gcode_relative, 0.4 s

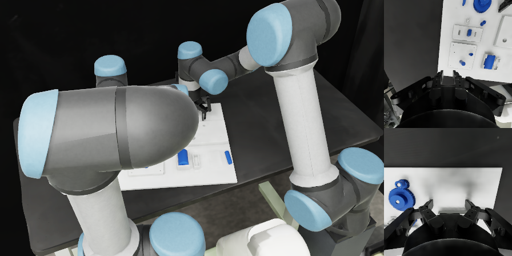R 547 -20 12, 0 0 -100, -33 -94 0, 85. L 393 262 127, 0 0 -100, -22 -98 0, 27. Camera -441 413 974, 67 -30 -68, -41 -91 0

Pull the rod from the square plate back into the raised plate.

T2 G91 G1 X-0.4 Y-35.3 Z-26.0 A-0.1 B-0.2 C-4.4 S27.1
